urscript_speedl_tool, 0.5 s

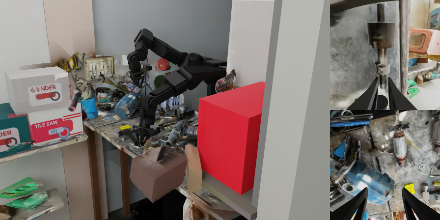R -162 521 1868, 16 98 7, 40 0 -91, 55. L -123 713 1439, -21 94 -27, -80 -32 -50, 15. Camera 740, 0 34 94, 100 0 0

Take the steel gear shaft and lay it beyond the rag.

speedl(in_tool([0.000, 0.000, 0.000, 0.00, 0.00, 0.00]), a=5) # right
rq_move(114) # right
speedl(in_tool([-0.002, -0.002, 0.003, -0.01, 0.00, 0.01]), a=5) # left
rq_move(177) # left
